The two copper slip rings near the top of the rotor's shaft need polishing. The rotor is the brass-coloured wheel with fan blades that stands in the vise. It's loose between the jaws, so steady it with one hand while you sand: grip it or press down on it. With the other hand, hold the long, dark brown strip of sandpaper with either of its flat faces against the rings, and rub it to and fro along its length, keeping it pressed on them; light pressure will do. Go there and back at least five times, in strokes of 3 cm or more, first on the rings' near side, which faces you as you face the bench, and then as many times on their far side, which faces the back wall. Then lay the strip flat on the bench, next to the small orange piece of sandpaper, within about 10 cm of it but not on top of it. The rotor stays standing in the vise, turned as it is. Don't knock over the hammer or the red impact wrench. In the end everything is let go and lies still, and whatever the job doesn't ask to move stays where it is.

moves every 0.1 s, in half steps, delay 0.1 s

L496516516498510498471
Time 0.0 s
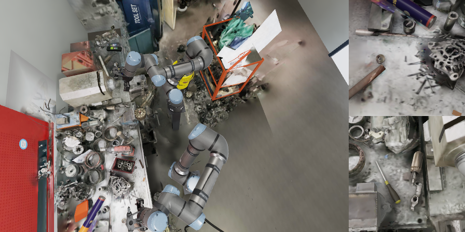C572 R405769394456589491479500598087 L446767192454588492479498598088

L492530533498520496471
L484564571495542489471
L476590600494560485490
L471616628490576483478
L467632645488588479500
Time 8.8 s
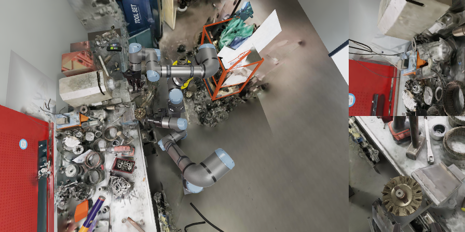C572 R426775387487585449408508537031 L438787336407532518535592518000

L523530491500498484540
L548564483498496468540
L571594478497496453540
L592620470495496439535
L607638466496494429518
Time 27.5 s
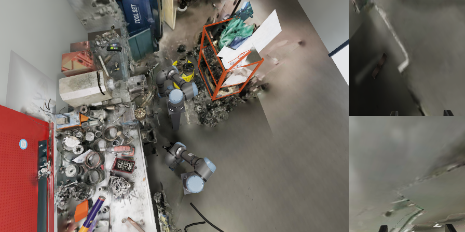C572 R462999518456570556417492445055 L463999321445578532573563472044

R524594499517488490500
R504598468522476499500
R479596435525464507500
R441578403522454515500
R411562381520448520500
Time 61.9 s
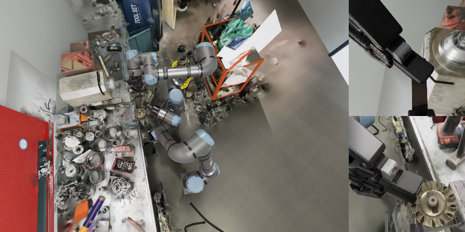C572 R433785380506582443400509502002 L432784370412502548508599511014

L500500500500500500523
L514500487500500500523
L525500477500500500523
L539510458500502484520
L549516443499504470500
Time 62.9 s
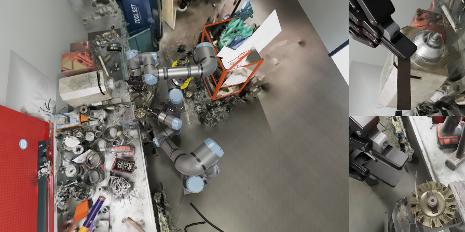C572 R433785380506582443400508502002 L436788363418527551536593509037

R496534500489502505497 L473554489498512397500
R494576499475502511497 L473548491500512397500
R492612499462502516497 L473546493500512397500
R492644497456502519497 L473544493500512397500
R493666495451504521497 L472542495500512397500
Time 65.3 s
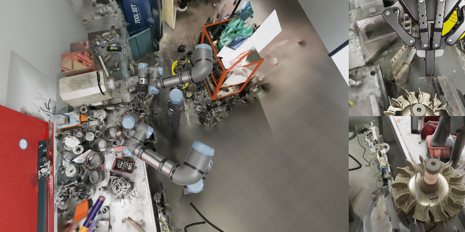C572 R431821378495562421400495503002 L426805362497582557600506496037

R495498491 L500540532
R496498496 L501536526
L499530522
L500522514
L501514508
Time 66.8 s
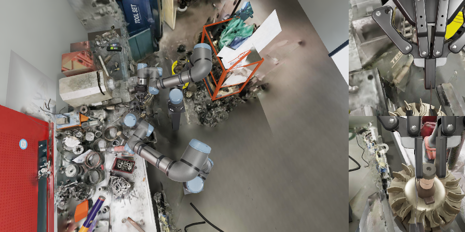C572 R430820377494562422400496504002 L426811367497582557600507496018

R494502501500512498497 L502500498500500500483
R496500502500508498497 L502500498498500500483
hold
hold
hold
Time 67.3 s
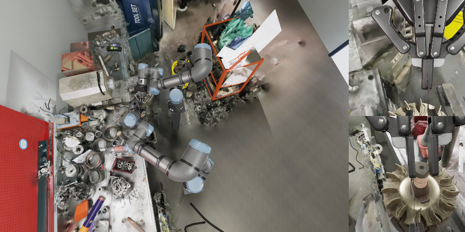C572 R429820377491562422400498510003 L426811367496582557600507496018

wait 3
R497498490
R497496477
R496492463
R497490453
R498488449
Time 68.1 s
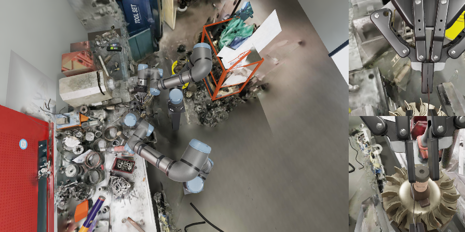C572 R428820375491562422401498510003 L426811367496583556600507496018

R498488449
R497490457
R498492468
R499496492
R500500516
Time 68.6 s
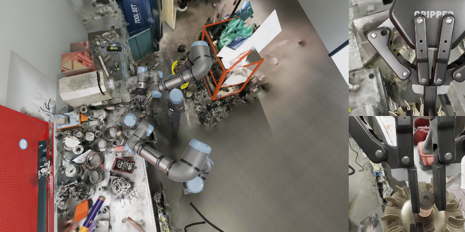C572 R428819368491562422401498510002 L426811367496583556600507497018

R500504536
R500508550
R499510556
R499510558
R498508550
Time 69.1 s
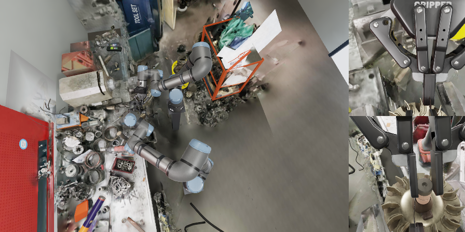C572 R428820373491562422400498510003 L426811367496583556600507496018

R499506540
R499500512
R497496488
R498492466
R498490451
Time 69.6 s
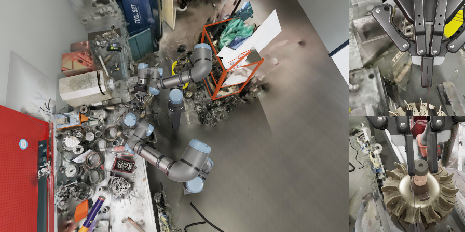C572 R428820377491562422401498510003 L426811367496583556600507496018

R498488445
R499488443
R498488451
R498490462
R499496490
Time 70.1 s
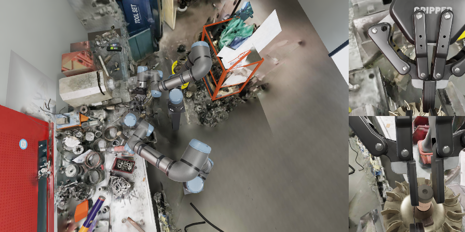C572 R428819369491562422401498510003 L426811367496583556600507497018

R500500514 L504500500
R500504534 L504500500
R500508550 L504500500
R499508556 L504500500
R499510558
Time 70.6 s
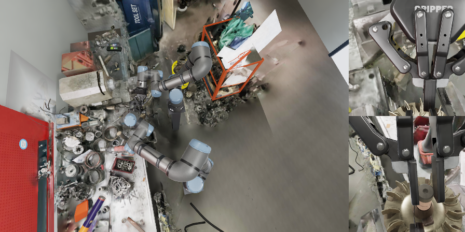C572 R428819371491562422401498510002 L426811367496583556600507497018

R500508550
R500506538
R499500512
R497496488
R498492468
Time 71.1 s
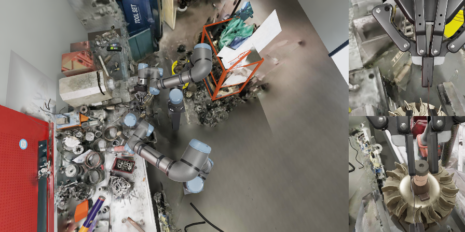C572 R429820377491562422401498510003 L426811367496583556600507497018

R498490451
R498488445
R499488441
R498488451 L504500500
R498490462 L504500500
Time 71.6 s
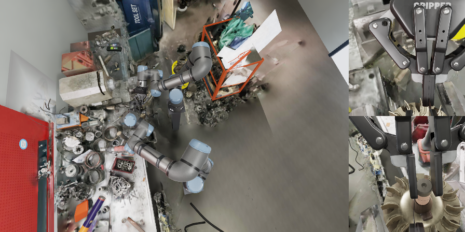C572 R428819371491562422401498510003 L426811367496583556600507497018

R499496488 L504500500
R499500512 L504500502
R501504530 L504500502
R501508544 L504500502
R500508550 L504500500
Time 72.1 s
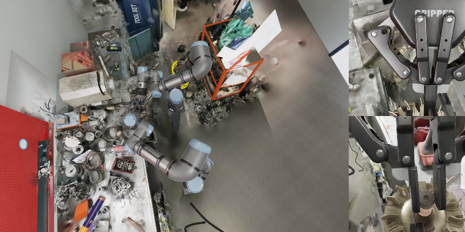C572 R428819369491562422401498510002 L426811367496583556600507497018

R500508552 L504500500
R499506544 L504500500
R500504534 L504500500
R499502522 L504500500
R498502514 L504500500
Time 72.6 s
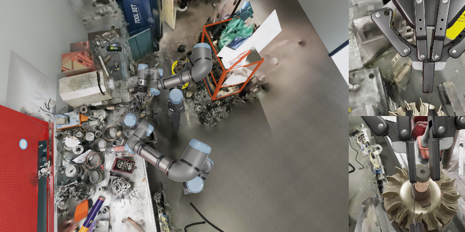C572 R429820376491562422401498510003 L426811367496583556600507497018

R499500508 L504500500
R498500504 L504500500
L504500500
L504500500
L504500500
L504500500
L504500500
L504500500
L504500500
L504500500
L504500500
R499496490 L504500500
R499494478 L504500500
R498492464 L504500500
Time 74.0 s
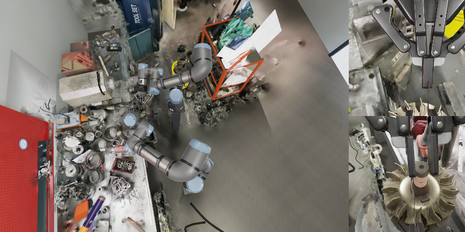C572 R428820377491562422401498510003 L426811367496583556600507497018

R499490456 L504500500
R498490449 L504500500
R498488449 L504500500
R499490458 L504500500
R498492468 L504500500
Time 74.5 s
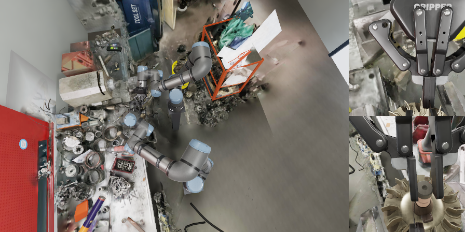C572 R428819370491562422401498510003 L426811367496583556600507497018

R499496492 L504500500
R500502516 L504500500
R500506536 L504500500
R500508550 L504500500
R499510556 L504500500
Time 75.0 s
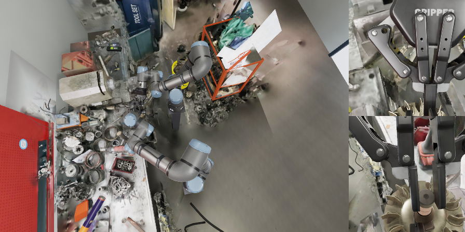C572 R428819370491562422401498510002 L426811367496583556600507497018

R501510559 L504500500
R500508548 L504500500
R500506538 L504500500
R499500512 L504500500
R497496488 L504500500
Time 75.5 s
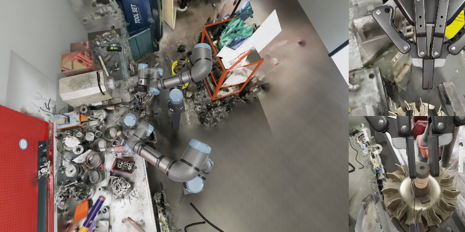C572 R429820377491562422401498510003 L426811367496583556600507497018

R498492468 L504500500
R498488451 L504500500
R498488445 L504500500
R499488443 L504500500
R500490452 L504500500
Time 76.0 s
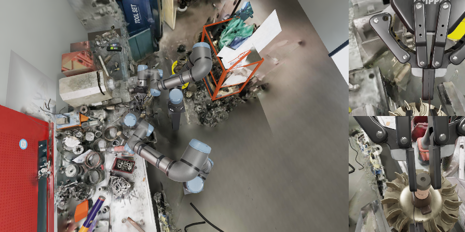C572 R428819373491562422401498510003 L426811367496583556600507497018

R498492462 L504500500
R499496490 L504500500
R500500514 L504500500
R500506534 L504500500
R500508548 L504500502
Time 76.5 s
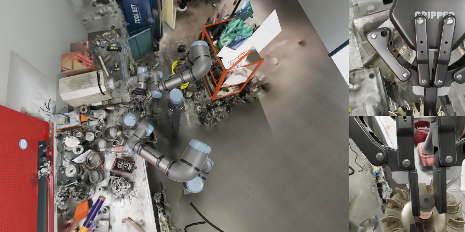C572 R428819369491562422401498510002 L426811367496583556600507497018

R500508554 L504500500
R501510559 L504500500
R500508550 L504500500
R499506540 L504500500
R499500512 L504500500
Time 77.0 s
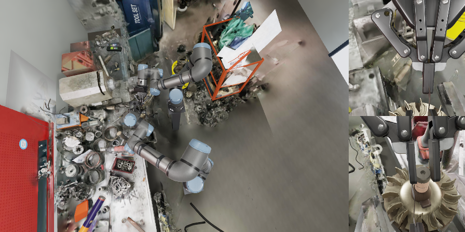C572 R429820376491562422401498510003 L426811367496583556600507497018

R497496488 L504500500
R498492466 L504500500
R498490451 L504500500
R498488445 L504500500
R499488443 L504500500
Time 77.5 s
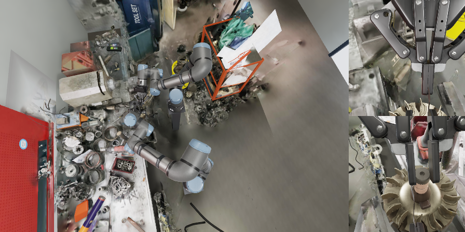C572 R428820374491562422401498510003 L426811367496583556600507497018

R499490454 L504500500
R498490464 L504500500
R499496488 L504500500
R501500510 L504500502
R501504530 L504500502
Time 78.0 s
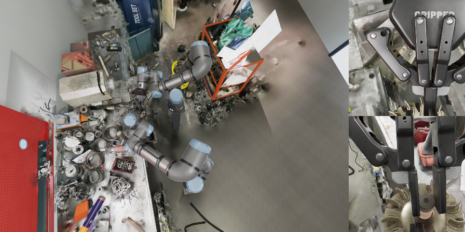C572 R428818368491562422401498510002 L426811367496583556600507497018

R501508542 L504500502
R500508548 L504500500
R500508552 L504500500
R499506544 L504500500
R500504534 L504500500
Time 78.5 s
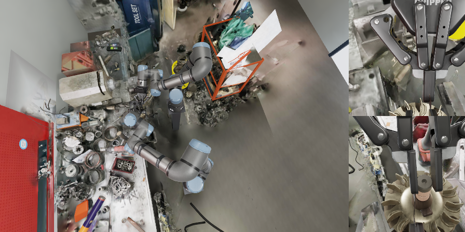C572 R428820374491562422401498510002 L426811367496583556600507497018

R499502522 L504500500
R498502514 L504500500
R499500508 L504500500
R498500504 L504500500
L504500500
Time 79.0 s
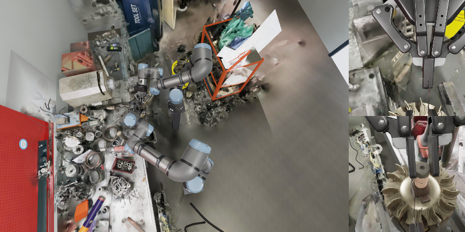C572 R429820377491562422401498510003 L426811367496583556600507497018

L504500500
L504500500
L504500500
L504500500
L504500500
L504500500
L504500500
L504500500
R501500508500498502497 L504500500
R502500516 L504500500
R504504533500492504497 L504500500
R507506547500488504497 L504500500
R490504549500488502497 L504500500
R475504545500490500497 L504500500
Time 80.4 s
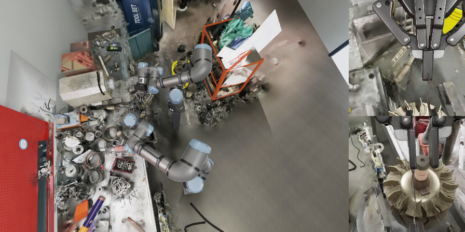C572 R429821380492562422400497507002 L426811367496583556600507497018

R456500531500492500497 L504500500
R444498516 L504500500
R455494489 L504500500
R468492466 L504500500
R487492454500496500497 L504500500
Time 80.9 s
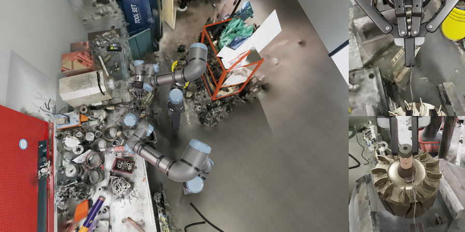C572 R423821384495562422400497503002 L426811367496583556600507497018

R504492452500494500497 L504500500
R512498463500492500497 L504500500
R517500474500490502497 L504500500
R514500485500492502497 L504500500
R511502493500494500497 L504500500
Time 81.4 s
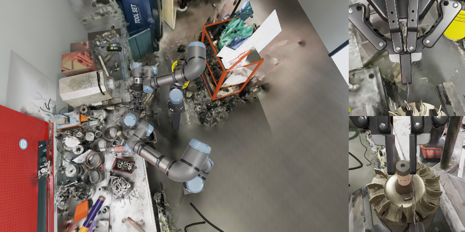C572 R423820378498562422400497500002 L426811367496583556600507497018

R508502497 L504500500
R504502498
hold
hold
hold
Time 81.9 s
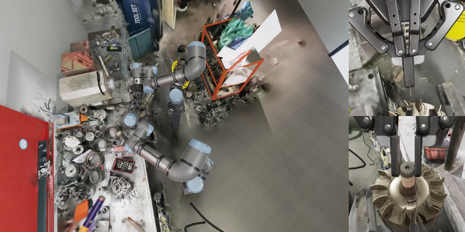C572 R424820378499562422400497498002 L426811367496583556600507496018

R502498486500496502497
R503496474500492502497
R503494460500492502497
R502492452500494502497
R502492448
R502492448
R503494456
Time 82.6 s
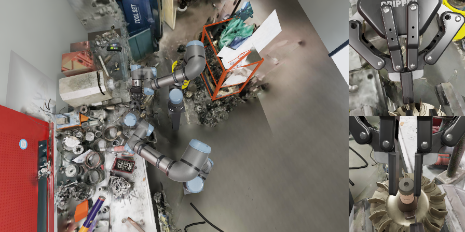C572 R423819372501562422400496495002 L426811367497583556600507496018

R502494466
R503500492
R504504517
R504508537
R504510551
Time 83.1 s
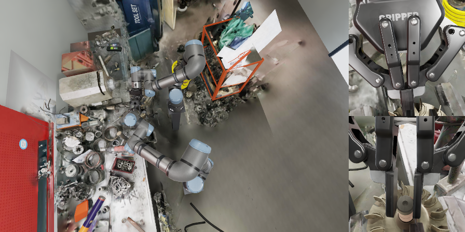C572 R423818369501562422400495495002 L426811367497583556600507496018

R504512555
R503512557
R502510549
R504508539
R503504512
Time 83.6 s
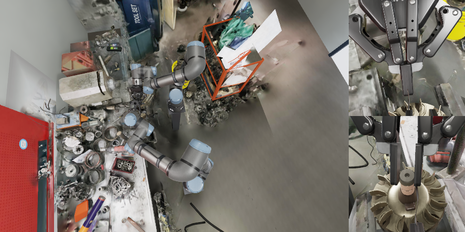C572 R424819376501562422400495495002 L427811367497583556600507496018

R501498488
R500496466
R500492452
R501490444
R501490442
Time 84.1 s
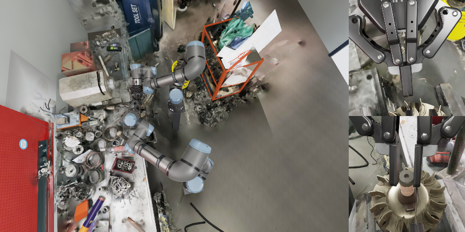C572 R424819374501562422400496495002 L427811367497583556600507496018

R502492452
R502494462
R501498490
R502502514
R502506536
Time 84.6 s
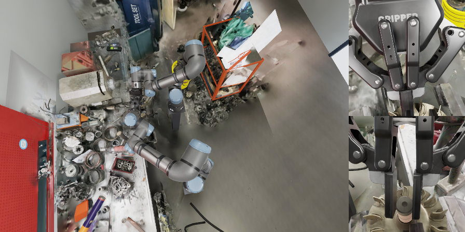C572 R424818368501562422400496495002 L427811367497583556600507496018

R502508551
R501510557
R503512559
R502510549
R504508539
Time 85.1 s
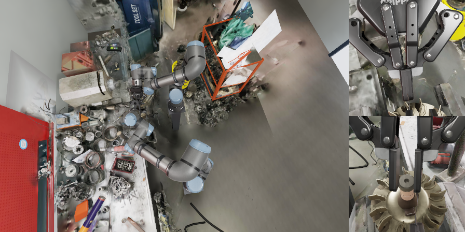C572 R424819375501562422400495495002 L427811367497583556600507496018

R503504510
R502500486
R500496466
R500492452
R500490446
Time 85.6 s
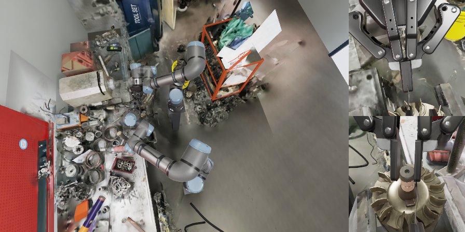C572 R424819376501562422400495495002 L427811367497583556600507496018

R501490442
R502492452
R500494462
R501498488
R503502510
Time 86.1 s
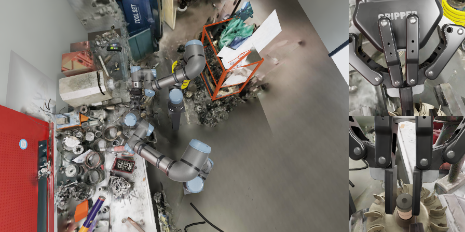C572 R423818368501562422400496495002 L427811367497583556600507496018

R502506530
R503508543
R502508549
R502510551
R503508543
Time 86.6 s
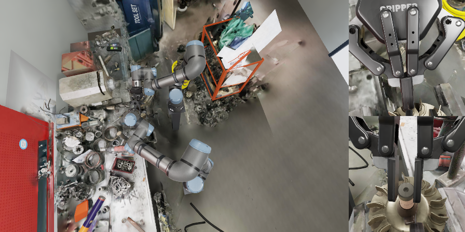C572 R424819372501562422400495495002 L427811367497583556600507496018

R502508534
R503506523
R502504514
R501502508
R502502504
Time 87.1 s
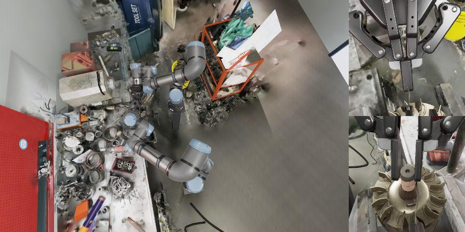C572 R424819377501562422400495495002 L427811367497583556600507496018

hold
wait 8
R501500490 L498500500
R501498476
R500494464
R501492454
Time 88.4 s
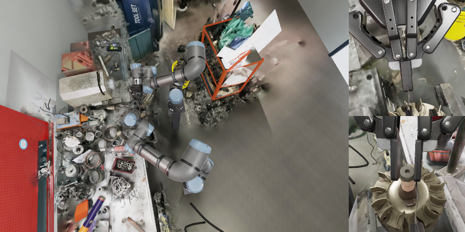C572 R424819376501562422400495495002 L427811367497583556600507496018

R500492450
R500490448
R501492458
R500494468
R501500494
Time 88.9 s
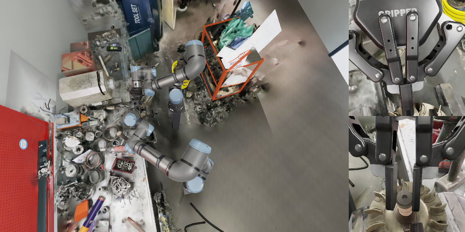C572 R423818369501562422400496495002 L427811367497583556600507496018

R502504516
R502508536
R502510549
R502510555
R503510559
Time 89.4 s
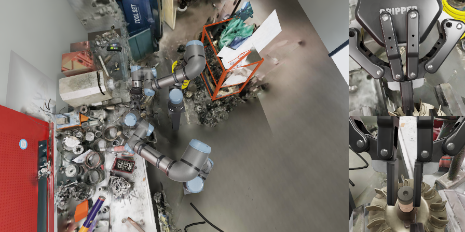C572 R424819371501562422400496495002 L427811367497583556600507496018

R502508549
R502508538
R503502510
R501498488
R500494466
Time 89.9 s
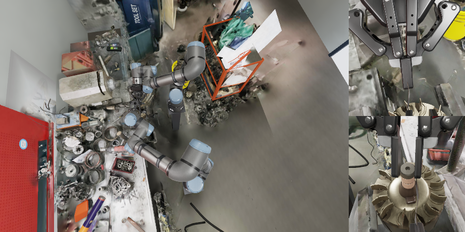C572 R424820378501562422400495495002 L427811367497583556600507496018

R500492452
R500490446
R501490442
R502492452
R500494462
